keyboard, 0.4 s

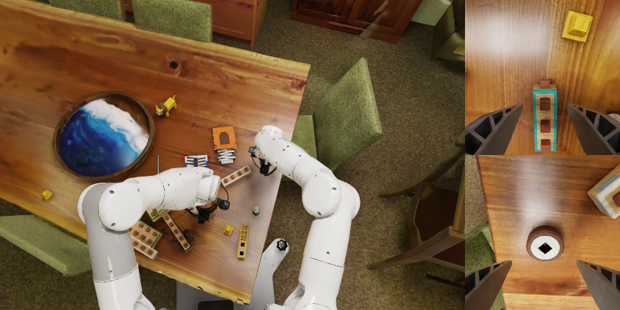R 132 1225 533, 7 97 25, -97 0 25, 69. L -103 1216 317, 0 100 0, -23 0 -97, 49. Camera 1285, -1 91 41, 100 1 0

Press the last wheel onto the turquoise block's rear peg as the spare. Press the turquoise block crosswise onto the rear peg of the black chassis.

R> a1 f37 w3 e1 L> f38 s2
